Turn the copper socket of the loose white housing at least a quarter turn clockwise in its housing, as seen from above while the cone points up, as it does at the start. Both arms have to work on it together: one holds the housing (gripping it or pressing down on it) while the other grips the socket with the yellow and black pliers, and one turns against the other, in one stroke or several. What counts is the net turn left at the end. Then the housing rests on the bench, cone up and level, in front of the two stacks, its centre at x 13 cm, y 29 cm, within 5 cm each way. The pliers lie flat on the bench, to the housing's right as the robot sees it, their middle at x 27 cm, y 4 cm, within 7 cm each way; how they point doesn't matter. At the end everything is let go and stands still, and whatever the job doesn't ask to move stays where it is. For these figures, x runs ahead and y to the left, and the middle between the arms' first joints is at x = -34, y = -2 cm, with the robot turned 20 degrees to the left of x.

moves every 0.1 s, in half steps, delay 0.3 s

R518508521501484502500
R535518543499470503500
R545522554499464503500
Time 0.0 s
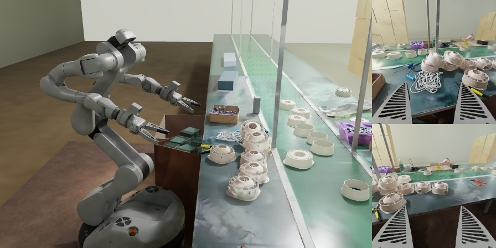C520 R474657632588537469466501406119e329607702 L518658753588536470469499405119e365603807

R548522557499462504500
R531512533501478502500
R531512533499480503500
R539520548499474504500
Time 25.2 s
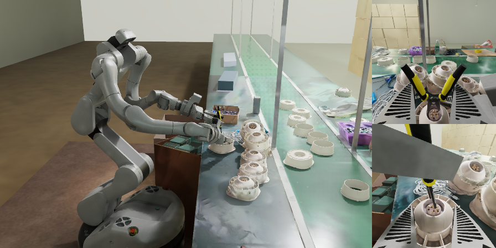C520 R553689702537546580591500458094e438637638 L553660701595530493493500400094e425655774

R498504505 L499496496
R498504505 L499494498
R498502505 L499494498
R498502505 L499496498
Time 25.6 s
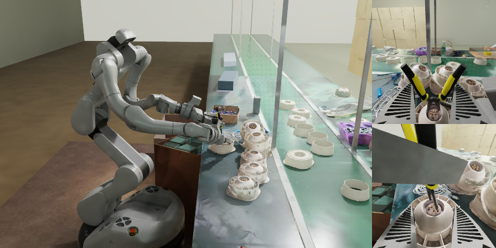C520 R553689702537546580591500458094e438637638 L553661701596528501501499400094e422654767

hold
hold
hold
hold
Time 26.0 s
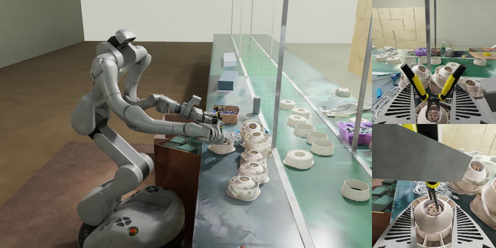C520 R553690703537547580591500458094e438637638 L553660700596528501501499400094e422654767

R500504500 L507506502499500503500
R500506500 L511510502500500506500
R499508498 L511512500500502506500
R499506498 L510510498499502504500
R499506498 L509510501499500504500
R500506500 L509510501
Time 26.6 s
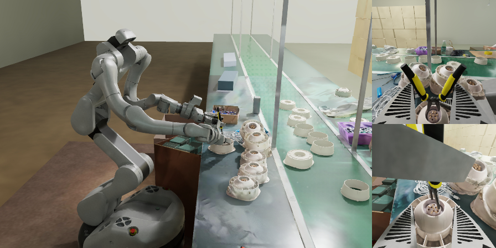C520 R553690703537547580591499458094e438637639 L554661701596530501501499400094e423654766

R500506500 L510510498500500506500
R500506500 L508510499
L506504498
L501504497
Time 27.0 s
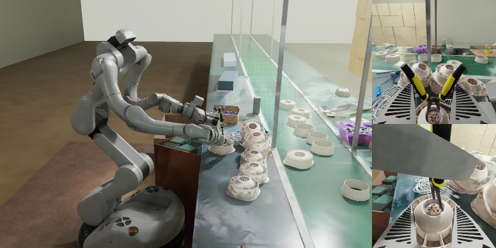C520 R553691703537547580591499458094e438637639 L556663701595532501501499400094e424654765

L501504497
L501504497
L499504498
hold
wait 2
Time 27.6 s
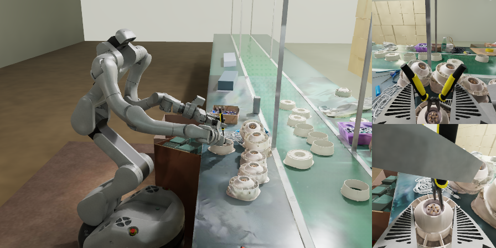C520 R553691703537546581591499459094e438637639 L557663701594533501501499400094e425654764

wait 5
L501504502
L501508502
L501508502
hold
hold
R499502498
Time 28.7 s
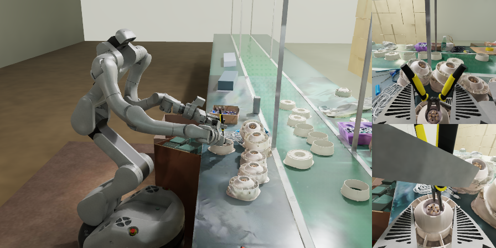C520 R553691703537546581591499459094e438637639 L557665701594534501501499400094e424654764

hold
R499504498
R499502498
hold
hold
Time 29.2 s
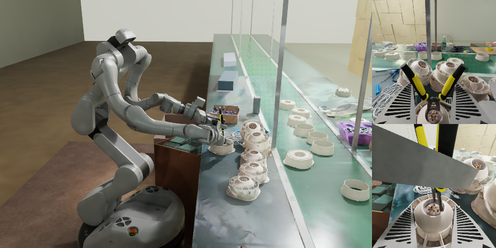C520 R553691703537546581591499459094e438637639 L557665701594534501501499400094e424654765

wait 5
L498504501
L498508501
L500508500
hold
hold
hold
